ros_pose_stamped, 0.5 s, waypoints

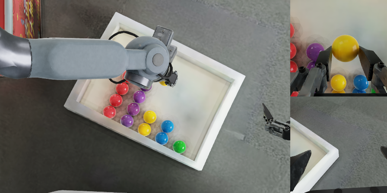R 310 -340 240, 79 21 -58, 27 -96 1, 101. L 377 -53 109, 7 -18 -98, -34 -93 14, 38. Camera 122 -8 1188, 19 1 -98, 4 -100 0
right_pose: {position: {x: 0.3095, y: -0.3398, z: 0.2404}, orientation: {x: -0.880, y: -0.121, z: -0.456, w: 0.059}}
right_gripper: {position: 0.1014}
left_pose: {position: {x: 0.3769, y: -0.0531, z: 0.1088}, orientation: {x: 0.981, y: -0.169, z: 0.051, w: 0.081}}
left_gripper: {position: 0.0376}

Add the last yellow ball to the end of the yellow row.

left_pose: {position: {x: 0.3209, y: -0.0349, z: 0.0937}, orientation: {x: 0.976, y: -0.198, z: 0.049, w: 0.077}}
left_gripper: {position: 0.0327}
